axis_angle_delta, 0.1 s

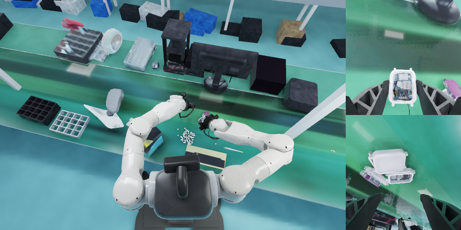R 493 -199 66, 65 23 -72, -50 84 -19, 58. L 602 -110 68, 43 -41 -80, -33 -90 29, 35. Camera -110 26 1211, 49 -2 -87, -7 -100 -2

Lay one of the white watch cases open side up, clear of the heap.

right position: 0.0 0.3 -0.3; rotation: -0.85 0.42 -0.31 3.3; gripper: 5.9
left position: 0.2 0.1 -0.7; rotation: 0.86 -0.50 0.01 3.8; gripper: 2.4
